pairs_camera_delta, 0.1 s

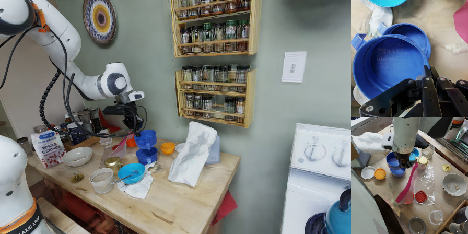R -188 85 947, 22 91 34, -81 -2 59, 4. Camera 546, -8 -93 -37

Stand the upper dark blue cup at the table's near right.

position x=-11 y=-27 z=-17 rotation rx=+0.0 ry=-1.3 rz=+0.6 grip=-3
